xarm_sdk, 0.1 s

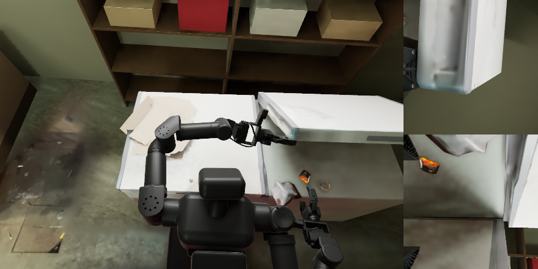R 196 -455 205, 91 -7 -40, 40 1 92, 108. L 359 -347 404, -7 -99 -13, -74 -4 67, 0. Camera -159 48 1347, 49 3 -87, 7 -100 1
right.set_servo_cartesian([195.5, -455.3, 204.6, 113.6, 2.0, 86.8])
right.set_gripper_position(850)
left.set_servo_cartesian([359.5, -346.8, 404.4, 100.6, -47.0, -11.6])
left.set_gripper_position(0)

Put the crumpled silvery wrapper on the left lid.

right.set_servo_cartesian([183.3, -452.9, 185.5, 113.5, 1.4, 85.7])
left.set_servo_cartesian([376.4, -344.0, 416.9, 98.5, -47.5, -8.1])
